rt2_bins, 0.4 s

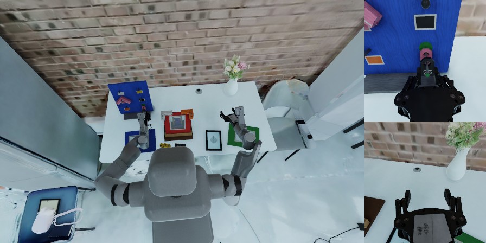R 465 -343 220, 94 21 -28, 22 -98 1, 70. L 595 209 58, 98 4 -18, 4 -100 -1, 25. Camera -121 -28 1220, 47 -2 -88, -7 -100 -1

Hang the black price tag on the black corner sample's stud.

0 128 128 128 128 128 128 0 120 128 129 128 128 128 255
